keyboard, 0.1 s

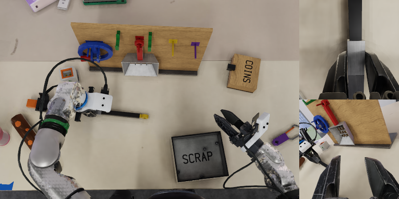R 191 824 209, -68 6 74, 65 51 56, 31. L -168 936 249, 24 97 -2, -12 1 -99, 20. Camera 959, 0 96 29, 100 0 0

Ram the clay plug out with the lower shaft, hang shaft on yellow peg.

R> a9 r2 w1 e3 j7 L> d2 r13 x20
